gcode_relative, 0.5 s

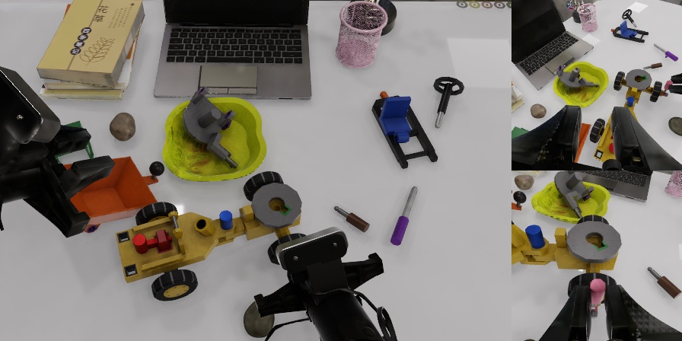R 304 -103 88, 83 23 -50, 31 -95 8, 11. L 328 135 286, 61 -55 -57, -74 -65 -16, 24. Camera 6 -37 726, 56 -1 -83, -1 -100 0

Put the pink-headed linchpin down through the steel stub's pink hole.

T1 G91 G1 X-1.3 Y0.9 Z-11.1 A-0.5 B-0.6 C0.0 S0.0
T2 G91 G1 X0.0 Y0.0 Z0.0 A0.0 B0.0 C0.0 S23.6
